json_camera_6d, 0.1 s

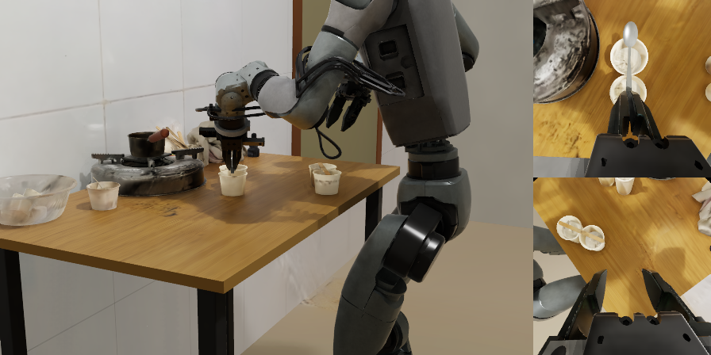R 150 -111 1482, -47 88 -6, -46 -19 87, 49. L -65 -22 1329, -1 74 68, 100 -1 3, 1. Camera 334, 0 -97 -23
{"right": {"position": [0.150, -0.111, 1.482], "rotation": [-0.753, -0.431, -0.497, -0.462, -0.191, 0.866], "gripper": 0.049}, "left": {"position": [-0.065, -0.022, 1.329], "rotation": [-0.027, -0.677, 0.736, 1.000, -0.009, 0.029], "gripper": 0.001}}

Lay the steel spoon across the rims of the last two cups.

{"right": {"position": [0.150, -0.111, 1.482], "rotation": [-0.753, -0.430, -0.499, -0.464, -0.192, 0.865], "gripper": 0.050}, "left": {"position": [-0.065, -0.017, 1.330], "rotation": [-0.032, -0.680, 0.733, 0.999, -0.016, 0.029], "gripper": 0.000}}
